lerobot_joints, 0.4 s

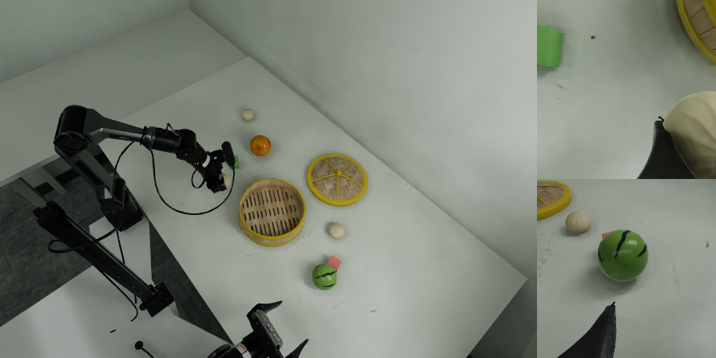R joints -4 1 3 2 23 0, 172 -311 127, 92 -7 -38, -9 -100 -3, 100. L joints -29 86 -52 3 41 -8, 286 148 103, 28 -13 -95, -40 -92 0, 44. Camera 45 -385 977, 35 42 -84, 77 -64 0
{"right_j1.pos": -4.4, "right_j2.pos": 0.8, "right_j3.pos": 3.1, "right_j4.pos": 1.7, "right_j5.pos": 23.2, "right_j6.pos": -0.1, "right_grip.pos": 100, "left_j1.pos": -28.8, "left_j2.pos": 86.0, "left_j3.pos": -51.9, "left_j4.pos": 3.2, "left_j5.pos": 41.4, "left_j6.pos": -7.9, "left_grip.pos": 44}

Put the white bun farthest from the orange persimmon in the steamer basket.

{"right_j1.pos": -4.4, "right_j2.pos": 0.8, "right_j3.pos": 3.1, "right_j4.pos": 1.7, "right_j5.pos": 23.2, "right_j6.pos": -0.1, "right_grip.pos": 100, "left_j1.pos": -36.1, "left_j2.pos": 97.6, "left_j3.pos": -69.2, "left_j4.pos": 2.2, "left_j5.pos": 47.0, "left_j6.pos": -3.7, "left_grip.pos": 43}
